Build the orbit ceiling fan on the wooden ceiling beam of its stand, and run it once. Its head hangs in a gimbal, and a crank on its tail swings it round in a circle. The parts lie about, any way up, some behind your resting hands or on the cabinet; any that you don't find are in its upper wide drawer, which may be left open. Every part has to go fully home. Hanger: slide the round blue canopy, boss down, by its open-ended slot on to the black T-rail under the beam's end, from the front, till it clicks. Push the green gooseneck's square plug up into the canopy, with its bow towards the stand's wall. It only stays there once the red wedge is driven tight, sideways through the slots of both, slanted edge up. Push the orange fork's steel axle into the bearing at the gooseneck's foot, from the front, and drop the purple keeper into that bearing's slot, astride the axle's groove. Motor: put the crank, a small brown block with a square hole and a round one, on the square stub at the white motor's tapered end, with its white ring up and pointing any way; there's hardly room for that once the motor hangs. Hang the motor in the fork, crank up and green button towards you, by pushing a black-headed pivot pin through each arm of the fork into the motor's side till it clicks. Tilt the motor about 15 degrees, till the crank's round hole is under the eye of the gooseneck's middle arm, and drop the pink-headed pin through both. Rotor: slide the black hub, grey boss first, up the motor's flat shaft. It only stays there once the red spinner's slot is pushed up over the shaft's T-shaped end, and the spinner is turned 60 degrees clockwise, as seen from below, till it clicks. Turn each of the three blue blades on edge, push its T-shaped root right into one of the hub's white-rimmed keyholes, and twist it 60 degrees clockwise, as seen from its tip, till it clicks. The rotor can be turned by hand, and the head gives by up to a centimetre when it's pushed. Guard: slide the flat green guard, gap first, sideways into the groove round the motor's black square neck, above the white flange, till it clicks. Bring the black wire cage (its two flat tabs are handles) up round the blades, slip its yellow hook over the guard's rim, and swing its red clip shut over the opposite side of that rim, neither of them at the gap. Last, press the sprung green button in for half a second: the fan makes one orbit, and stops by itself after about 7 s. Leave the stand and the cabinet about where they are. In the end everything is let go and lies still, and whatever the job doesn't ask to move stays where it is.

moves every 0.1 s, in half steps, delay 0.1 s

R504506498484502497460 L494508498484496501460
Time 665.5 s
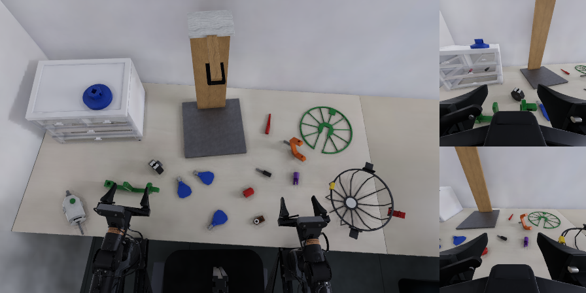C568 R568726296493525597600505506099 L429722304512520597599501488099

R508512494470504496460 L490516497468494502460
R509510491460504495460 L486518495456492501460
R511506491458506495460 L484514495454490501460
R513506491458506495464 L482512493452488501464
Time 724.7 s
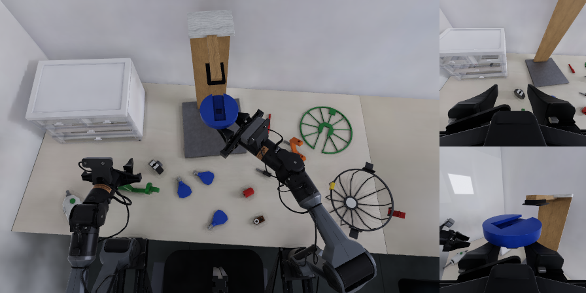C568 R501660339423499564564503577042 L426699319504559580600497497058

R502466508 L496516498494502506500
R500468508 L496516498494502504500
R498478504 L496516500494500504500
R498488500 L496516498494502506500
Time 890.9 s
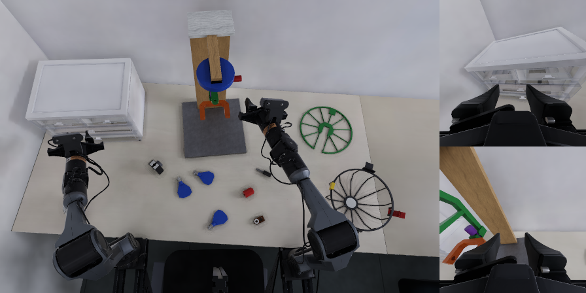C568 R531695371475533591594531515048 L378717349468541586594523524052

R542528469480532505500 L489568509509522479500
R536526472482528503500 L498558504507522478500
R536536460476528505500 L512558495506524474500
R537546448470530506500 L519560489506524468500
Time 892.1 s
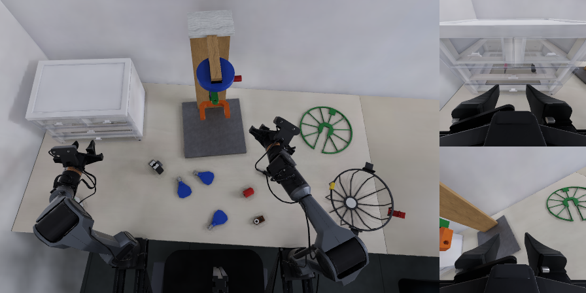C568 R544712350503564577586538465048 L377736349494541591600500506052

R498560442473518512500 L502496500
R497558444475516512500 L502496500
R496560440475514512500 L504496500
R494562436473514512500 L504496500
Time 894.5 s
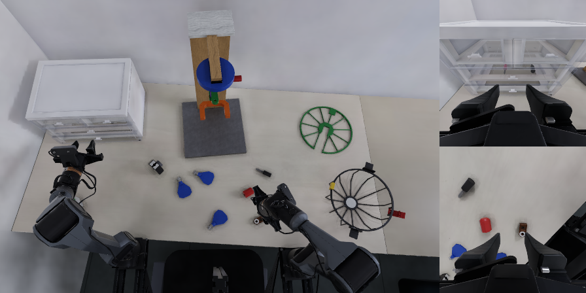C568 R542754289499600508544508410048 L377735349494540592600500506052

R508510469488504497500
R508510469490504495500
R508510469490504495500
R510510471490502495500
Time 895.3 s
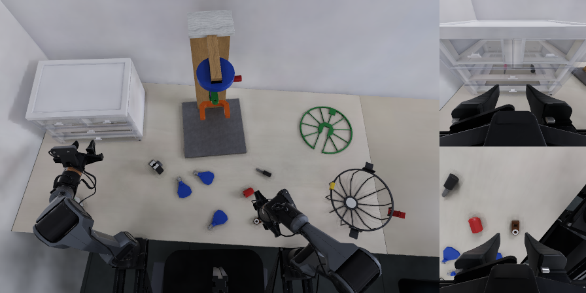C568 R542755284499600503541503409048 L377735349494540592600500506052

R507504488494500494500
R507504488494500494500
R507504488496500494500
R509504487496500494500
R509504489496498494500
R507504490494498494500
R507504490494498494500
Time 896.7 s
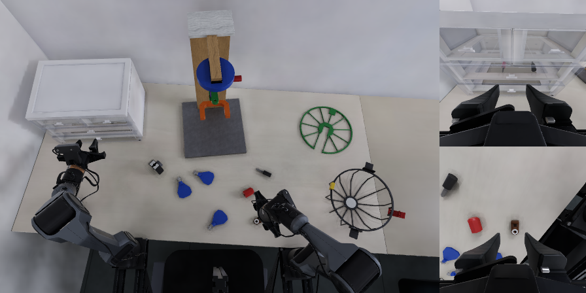C568 R542755284498600502540503408048 L377741354495541591600498506052

R507504490496498494500 L490512535
R507504490496498494500 L492508533
R507504490494498494500 L494506530
R507504490494500494500 L494506526
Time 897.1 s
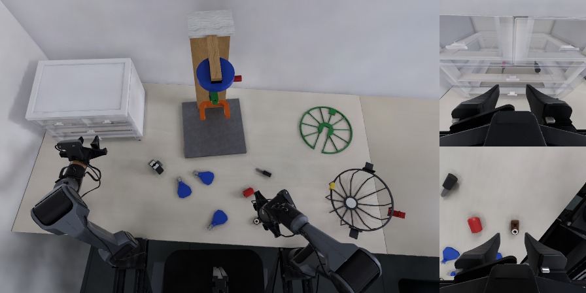C568 R542755284498600502540503408048 L377743358495541591600498506052

R507504490496500494500 L496504524
R507504490496498494500 L496502524
R507504490496498494500 L496500524
R507504490494498494500 L493502522
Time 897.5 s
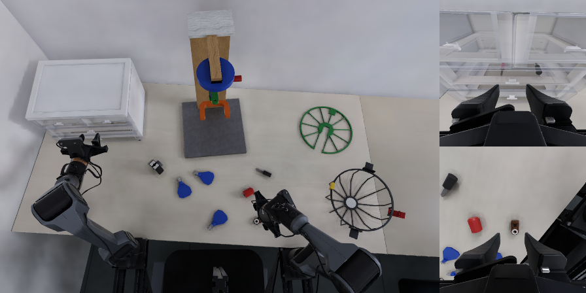C568 R542755284498600502540503408048 L377744361495540592600498506052

R507504490494500494500 L493504516
R507504490496500494500 L493504510
R507504490496498494500 L492504506
R509504489496498494500 L494504506
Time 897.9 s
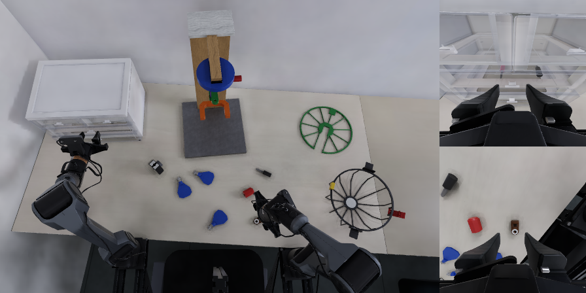C568 R542755284498600502540503408048 L377743362495539592600498506052

R507504490494498494500 L494504506
R507504490494500494500 L494504506
R507504490496500494500 L494504506
R507504490496498494500 L494504506
R509504489496498494500 L494504504
R507504490494498494500 L496502502
R507504490494500494500
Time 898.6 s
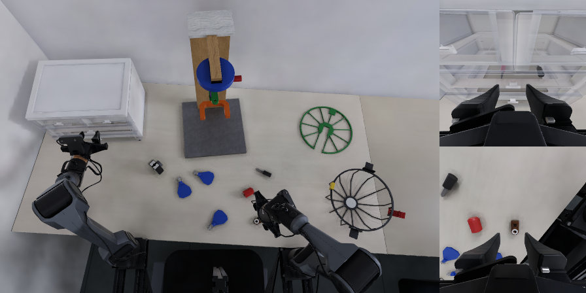C568 R542755284498600502540503408048 L376744363495540591600499506052

R507504490496500494500
R507504490496498494500
R509504489496498494500 L498500502502500500460
R507504490494498494500 L500500502502500500460
R507504490494500494500 L500498502500500500463
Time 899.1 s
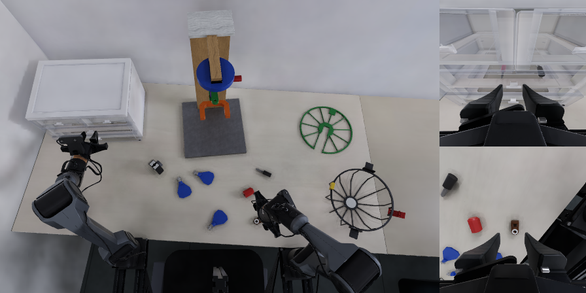C568 R542755284498600502540503408048 L376744363495540591600499506029

R507504490496500494500 L498498500500500500473
R507504490496498494500 L498498500500500500473
R509504489496500494500 L498498500502500500473
R507504490494498494500
R507504490494498494500
R507504490496500494500
R507504490496498494500
R509504489496500494500
R507504490494498494500
R507504490494498494500
R507504490496500494500
R507504490496498494500
R509504489496500494500
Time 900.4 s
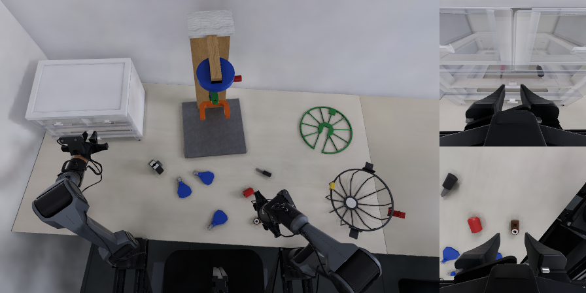C568 R542755284498600502540503408048 L376744363495540592600499506029

R507504490494498494500
R507504490494498494500
R507504490496500494500
R507504490496498494500 L499500488
R509504489496500494500 L497500476
R507504490494498494500 L499500456500498500490
R507504490494498494500 L500502438
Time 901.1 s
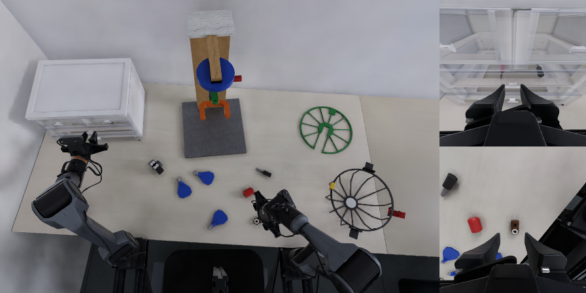C568 R542755284498600502540503408048 L376744362495539592600499506029

R507504490496498494500 L503504422
R507504490496498494500 L504504412
R507504490496500494500 L504504406496498500490
R507504490494500494500 L504504406
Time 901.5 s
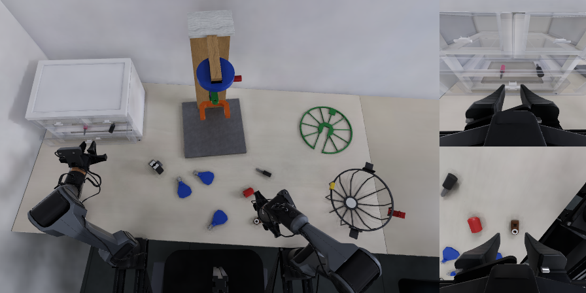C568 R542755284498600502540503408048 L377744349495538592600499506029

R507504490494500494500 L504504406
R507504490496498494500 L506504405
R507504490496498494500 L506504407494498500490
R509504489496500494500 L507504415
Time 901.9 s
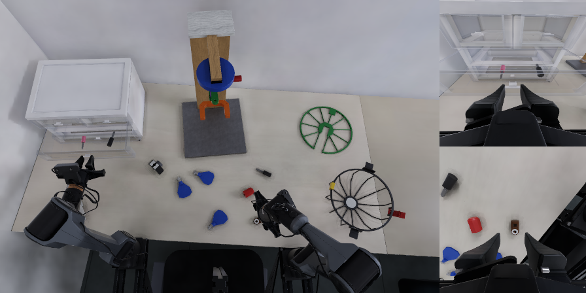C568 R542755284498600502540503408048 L377744334495538592600499506029

R507504490494500494500 L504504436
R507504490494498494500 L505504446
R507504490496498494500 L505504452
R507504490496498494500 L503504456
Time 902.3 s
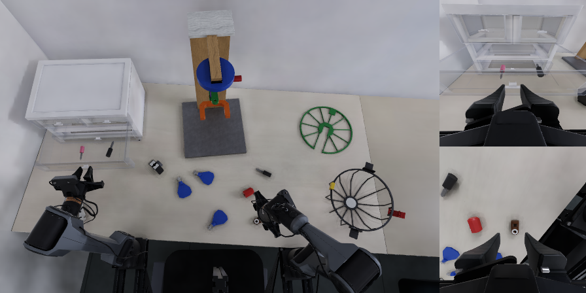C568 R542755284498600502540503408048 L378744325495539592600499506029

R509504489496500494500 L504504462
R507504490494500494500 L504502474
R507504490494500494500 L503502478
R507504490496498494500 L503502478
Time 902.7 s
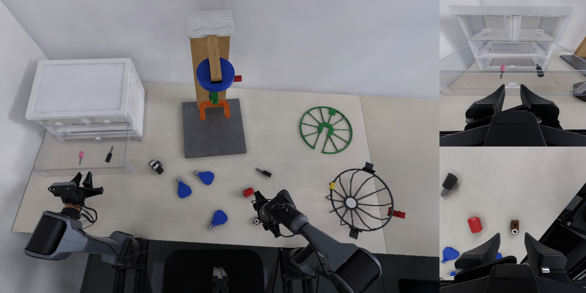C568 R542755284498600502540503408048 L378744321495539592600499506029

R507504490496498494500 L502502476
R509504489496500494500 L504502474
R507504490494500494500 L504504474
R507504490494498494500 L503502480
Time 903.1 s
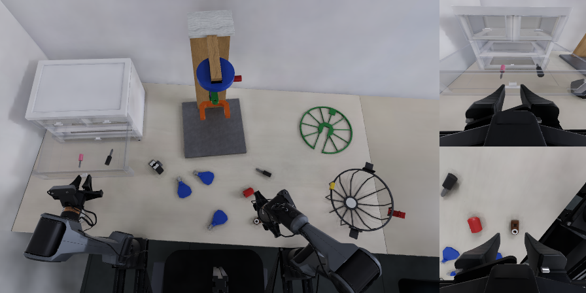C568 R542755284498600502540503408048 L378744318495539592600499506029

R507504490496498494500 L503502486
R507504490496498494500 L503502492
R509504489496500494500 L504502494
R507504490494500494500 L504502494
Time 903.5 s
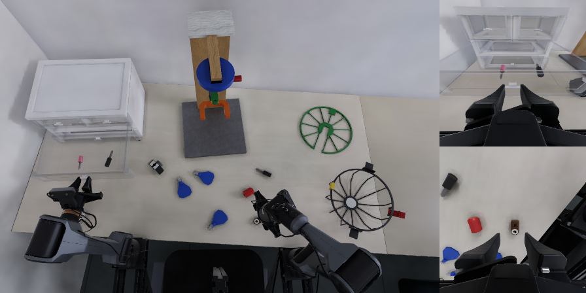C568 R542755284498600502540503408048 L378744317495539592600499506029

R507504490494500494500 L504502494
R507504490496498494500 L504502494
R507504490496498494500 L502502494
R509504489496500494500 L500502496
R507504490494500494500
R507504490494498494500
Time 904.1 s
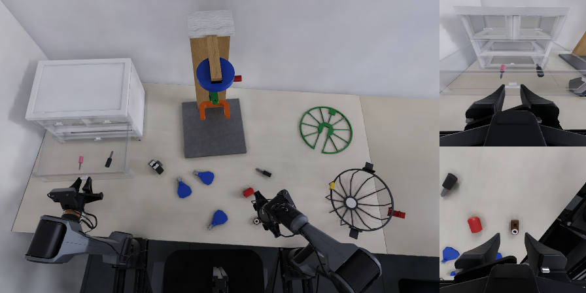C568 R542755284498600502540503408048 L379744316495539592600499506029

R507504490496498494500
R507504490496498494500
R509504489496500494500
R507504490494500494500 L500502498498500502516
R507504490494500494500 L500502498498500502516
R507504490496498494500 L500502498498500500513
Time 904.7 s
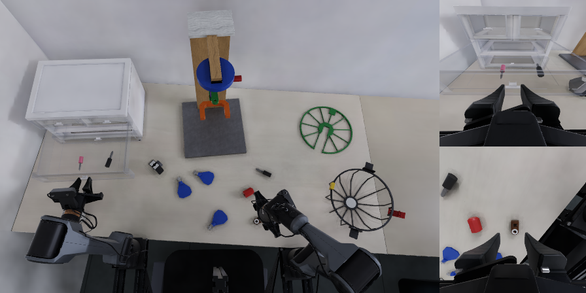C568 R542755284498600502540503408048 L378744316494539592600500507043

R507504490496498494500 L502504500
R509504489496500494500 L502504502
R507504490496500494500 L504504502
R507504490494500494500 L504504502
R507504490494498494500 L504504502
R507504490496498494500 L504506502
R507504490496498494500 L506494496
R509504491496500494500 L505482488
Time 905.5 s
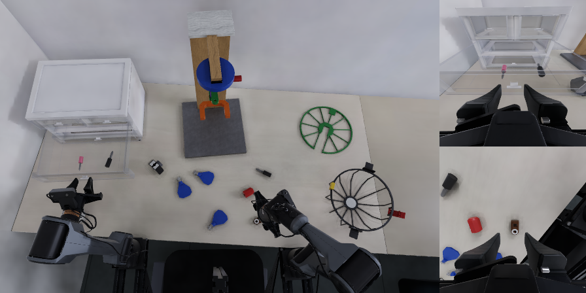C568 R542755284498600502540503408048 L378744316493540592600501507044

R507504490496500494500 L505464486
R507504490494498494500 L505450488
R507504490494498494500 L493446490500496500472
R507504490496498494500 L481446491500492504472
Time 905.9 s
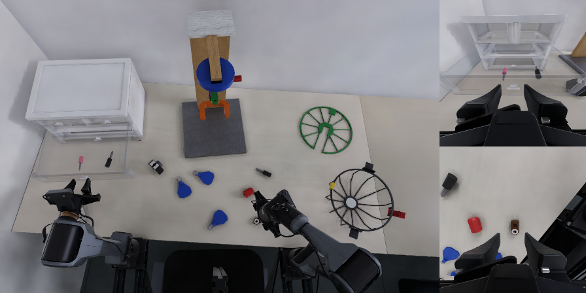C568 R542755284498600502540503408048 L378737313492541591600501508032

R509504489496498494500 L461458490501480512484
R509504489496500494500 L441472488499472518500
R507504490494500494500 L427482479497464522500
R507504490494500494500 L420486473496458524500
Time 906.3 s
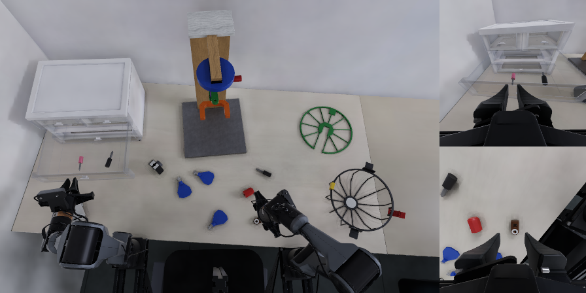C568 R542755284498600502540503408048 L371731311476539589597509522016

R507504490496498494500 L424490463493456522500
R507504490496498494500 L431494454493456518500
R509504491496498494500 L438498446489456515500
R507504490496500494500 L442500439487456513500
